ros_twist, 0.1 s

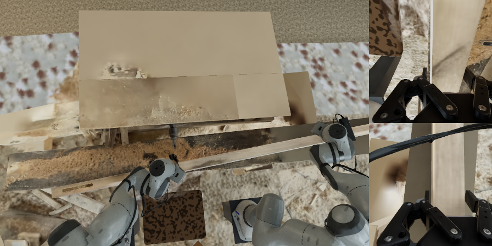R 374 -866 145, 4 -40 -92, -100 -9 0, 66. L 293 -8 147, 3 -25 -97, 100 9 1, 66. Camera 222 -21 1489, 23 -3 -97, -11 -99 1

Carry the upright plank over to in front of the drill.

right_twist: {linear: {x: -0.005, y: -0.002, z: -0.003}, angular: {x: 0.00, y: 0.00, z: 0.00}}
right_gripper: {position: 0.026}
left_twist: {linear: {x: 0.008, y: -0.001, z: 0.002}, angular: {x: 0.03, y: -0.03, z: -0.06}}
left_gripper: {position: 0.026}
